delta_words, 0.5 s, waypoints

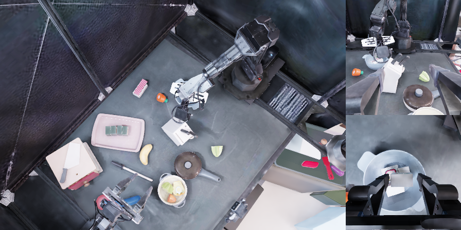R 70 1228 466, 14 94 32, 94 -2 -34, 47. L -111 1020 67, 64 1 77, 77 -9 -64, 59. Camera 1301, -1 96 28, 100 1 0

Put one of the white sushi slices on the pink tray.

R left 1 down 10 away 1 tipaway 0 close 29 L right 0
